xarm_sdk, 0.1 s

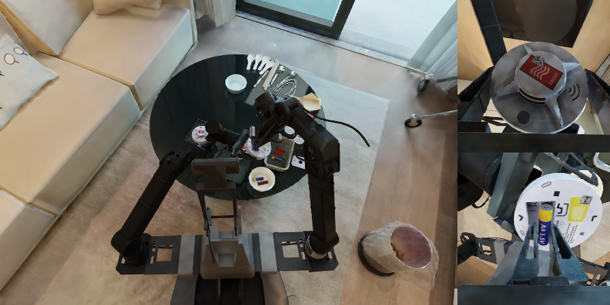R 323 -126 303, 7 31 -95, -4 -95 -31, 13. L 327 -131 268, -47 -87 16, 87 -49 -10, 96. Camera -144 -14 1129, 47 -1 -88, -2 -100 0
right.set_servo_cartesian([323.4, -125.6, 303.3, -161.9, -3.1, -3.6])
right.set_gripper_position(110)
left.set_servo_cartesian([326.7, -131.4, 268.4, -32.1, 79.1, -151.0])
left.set_gripper_position(815)

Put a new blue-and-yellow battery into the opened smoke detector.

right.set_servo_cartesian([323.3, -125.4, 303.1, -161.9, -3.2, -3.6])
right.set_gripper_position(0)
left.set_servo_cartesian([325.8, -131.7, 271.1, -31.5, 79.0, -150.1])
left.set_gripper_position(462)
